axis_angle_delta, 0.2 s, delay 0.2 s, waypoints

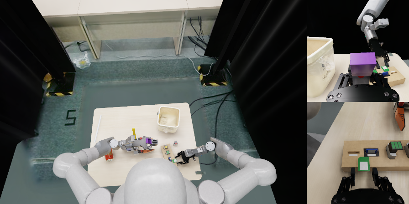R 235 -173 32, -19 84 -51, 97 22 0, 35. L 340 -1 148, 0 -100 0, -100 0 0, 30. Camera 48 -8 1299, 46 -1 -89, -6 -100 -2

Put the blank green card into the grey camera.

right position: -0.1 0.2 -0.2; rotation: 0.85 0.23 0.47 0.4; gripper: 3.1
left position: 0.0 0.1 0.0; rotation: 0.53 -0.03 -0.85 0.3; gripper: 0.0
